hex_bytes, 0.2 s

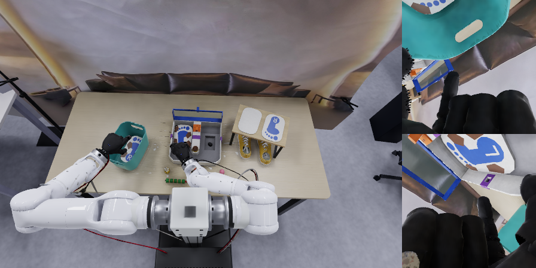R -115 1189 574, -26 84 48, 20 53 -82, 39, tips -49 -119 198, -28 -166 199, -42 -128 96, -29 -131 86, -8 -124 84. L -387 1086 556, 39 87 32, 28 -44 85, 48, tips -28 121 204, -17 177 191, -28 134 93, -16 135 89, 2 128 78. Camera 1279, 1 87 49, 100 -1 0

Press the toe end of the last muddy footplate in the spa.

80080080080080080095C80080080080080080080080080080080080080080080077B8C489790084F8155687C17BB8097D9838814800800800800800800800800800
